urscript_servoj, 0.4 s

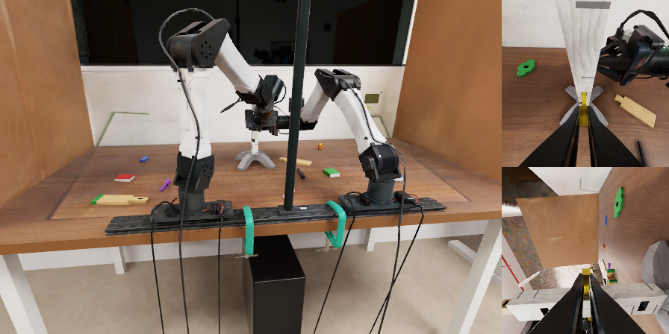R joints 13 137 86 43 -77 86, 480 26 156, 1 100 -2, -6 -2 -100, 10. L joints -43 93 56 -6 -35 -29, 372 35 163, 83 2 -56, 3 -100 2, 11. Camera -597 174 378, 93 -11 -36, -12 -99 0
servoj([0.2289, 2.3902, 1.5051, 0.7590, -1.3375, 1.5005]) # right
rq_move(231) # right
servoj([-0.7549, 1.6152, 0.9711, -0.1043, -0.6152, -0.5076]) # left
rq_move(226) # left

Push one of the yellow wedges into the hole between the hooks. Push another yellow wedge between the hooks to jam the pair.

servoj([0.2537, 2.3668, 1.4936, 0.6362, -1.4497, 1.3693]) # right
rq_move(243) # right
servoj([-0.7283, 1.6353, 0.9670, 0.0413, -0.6682, -0.4894]) # left
rq_move(237) # left
